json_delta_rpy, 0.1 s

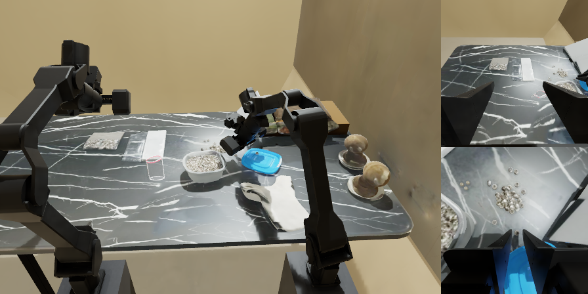R 485 -114 37, 34 31 -88, 68 -73 0, 18. L 350 276 278, 76 1 -66, 0 -100 -1, 86. Camera -415 -13 675, 82 -4 -57, -5 -100 0

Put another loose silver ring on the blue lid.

{"right": {"position": {"x": -0.4, "y": -0.2, "z": -3.6}, "rotation": {"roll": 0.3, "pitch": 0.4, "yaw": 0.5}, "grip": 0.22}}
